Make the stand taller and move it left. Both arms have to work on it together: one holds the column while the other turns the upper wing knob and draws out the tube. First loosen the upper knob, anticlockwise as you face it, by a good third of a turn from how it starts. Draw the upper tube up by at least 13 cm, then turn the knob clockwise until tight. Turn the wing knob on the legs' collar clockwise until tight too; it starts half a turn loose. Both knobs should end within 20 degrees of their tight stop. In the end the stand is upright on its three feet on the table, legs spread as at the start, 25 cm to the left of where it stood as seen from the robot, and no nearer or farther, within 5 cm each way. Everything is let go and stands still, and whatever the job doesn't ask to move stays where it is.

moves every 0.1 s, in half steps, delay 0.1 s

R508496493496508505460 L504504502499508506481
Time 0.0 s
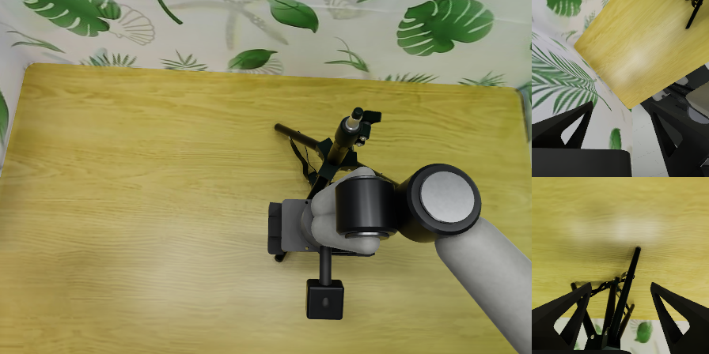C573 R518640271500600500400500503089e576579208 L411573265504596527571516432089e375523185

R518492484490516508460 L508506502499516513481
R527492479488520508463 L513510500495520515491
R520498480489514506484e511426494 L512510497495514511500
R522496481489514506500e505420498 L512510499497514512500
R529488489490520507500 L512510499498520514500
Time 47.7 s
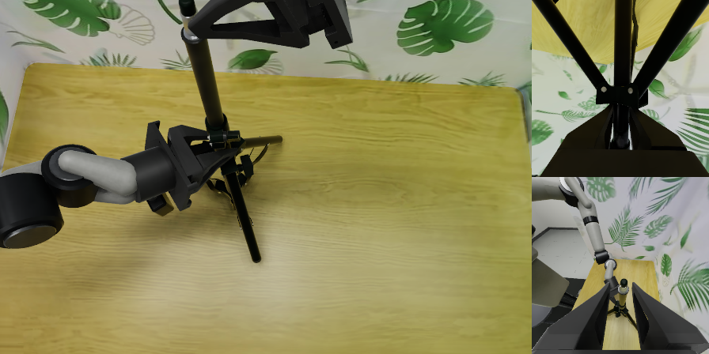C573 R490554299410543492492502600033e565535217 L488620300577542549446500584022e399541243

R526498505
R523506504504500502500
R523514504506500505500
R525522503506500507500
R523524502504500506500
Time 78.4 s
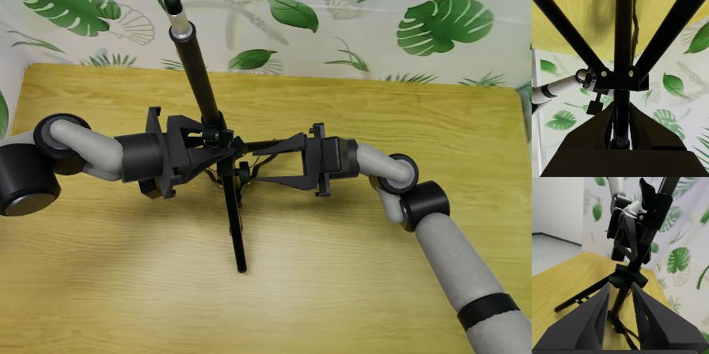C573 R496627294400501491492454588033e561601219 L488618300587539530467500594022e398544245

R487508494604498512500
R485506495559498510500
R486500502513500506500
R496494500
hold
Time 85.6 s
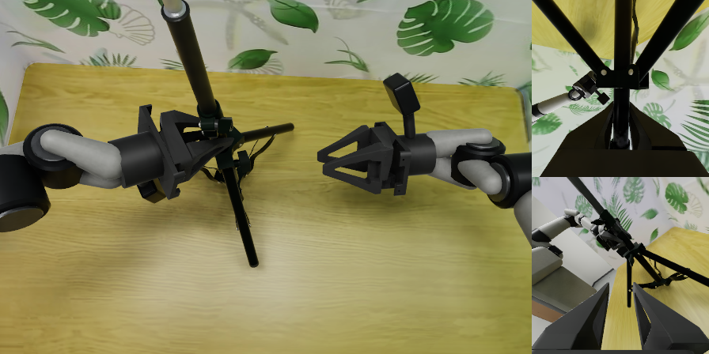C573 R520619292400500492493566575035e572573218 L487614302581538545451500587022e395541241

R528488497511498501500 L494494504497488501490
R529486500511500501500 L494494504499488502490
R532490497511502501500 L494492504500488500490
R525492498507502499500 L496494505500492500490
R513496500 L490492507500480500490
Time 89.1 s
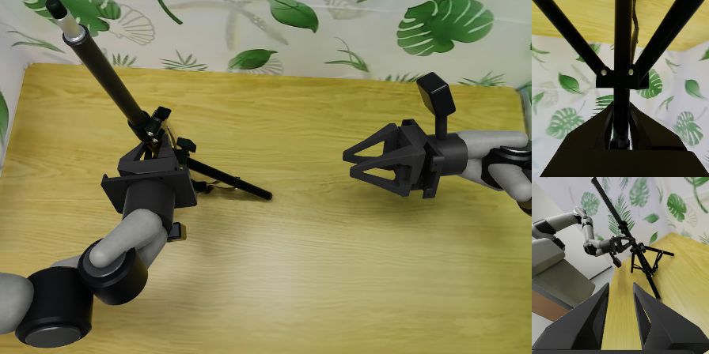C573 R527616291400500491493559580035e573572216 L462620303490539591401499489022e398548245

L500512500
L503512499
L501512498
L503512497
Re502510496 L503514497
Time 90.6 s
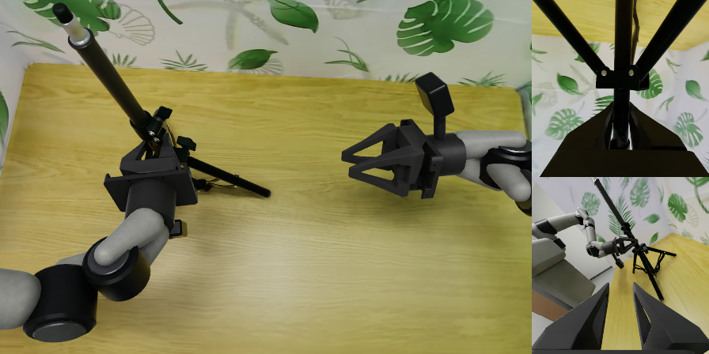C573 R527616291400500491493559580035e573574215 L462622304490537592401500489022e399550246

L501504498
L501504498
L501504498
hold
L501502498500500500537
L501502498500500500537
L500500500500500500530
L497494503502498501510
L497494503
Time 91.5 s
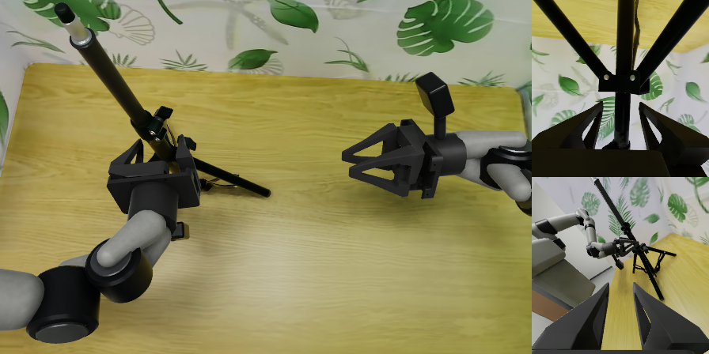C573 R527616291400500491493559580035e574574215 L462623303490538592401500489057e399551246

L497496501
hold
L502490481
L504484462
L508486468
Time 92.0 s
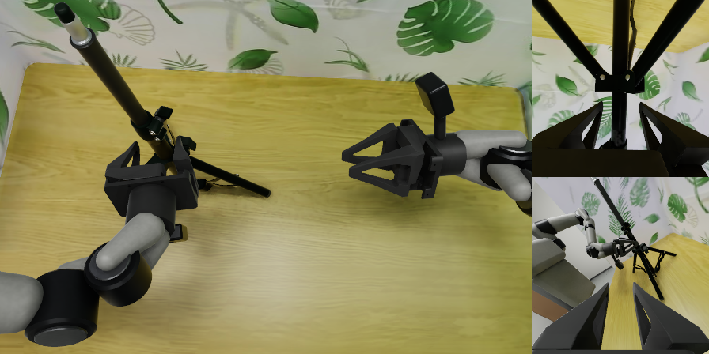C573 R527616291400500491493559580035e574574215 L462623299488539591401499488057e399550246

L505484478
L503482475
L505484469
L504488482e488502492
L501490487e485504493
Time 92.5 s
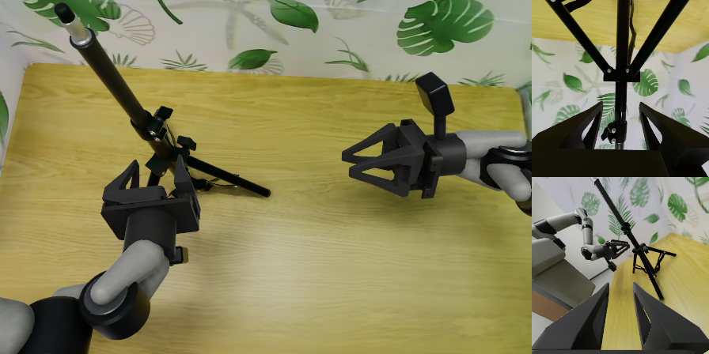C573 R527616291400500491493559580035e574574215 L464619294490538592401499489057e399548245

L498492486
L501496483
L502494486
L500494485
L503492484
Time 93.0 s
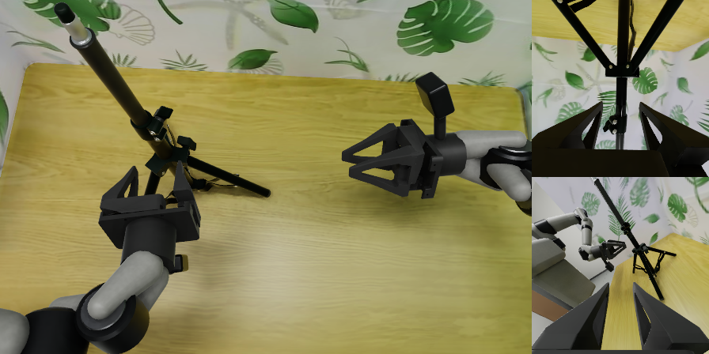C573 R527616291400500491493559580035e574574215 L464618290489538592401500488057e397548245

L502494490e485508493
L502496496e485508493
L496500500
hold
hold
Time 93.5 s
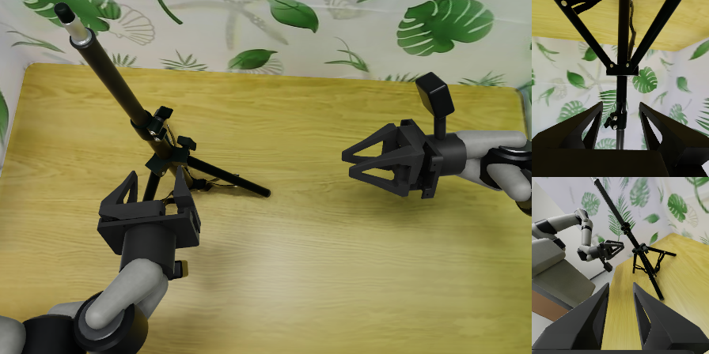C573 R527616291400500491493559580035e574574215 L464617289489538592401500488057e396549244

hold
hold
hold
hold
hold
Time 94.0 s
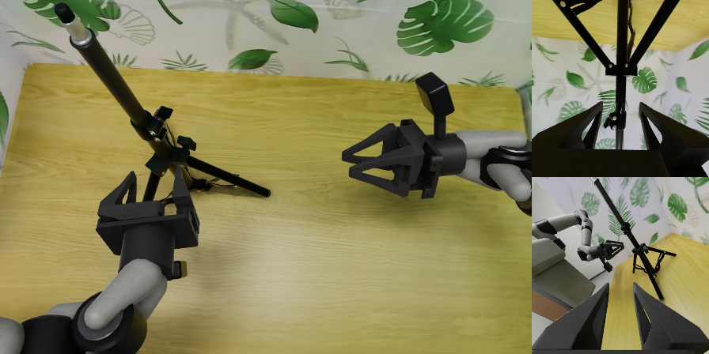C573 R527616291400500491493559580035e574574215 L464617289489538592401499488057e396549244

hold
hold
hold
hold
hold
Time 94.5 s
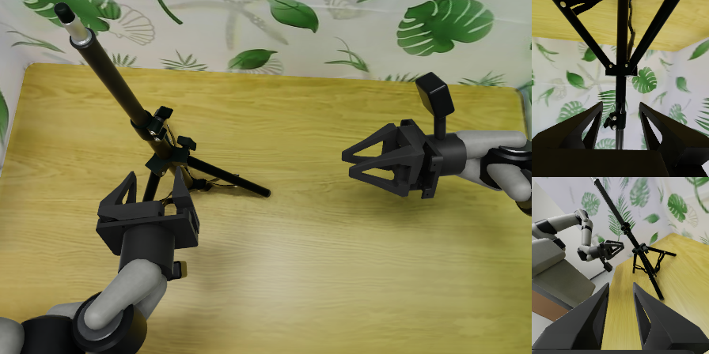C573 R527616291400500491493559580035e574574215 L464617289489538592401499488057e396549244

hold
hold
hold
hold
hold
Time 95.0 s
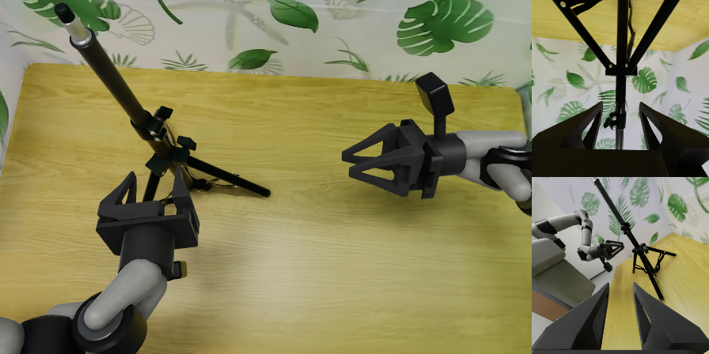C573 R527616291400500491493559580035e574574215 L464617289489538592401499488057e396549244

done
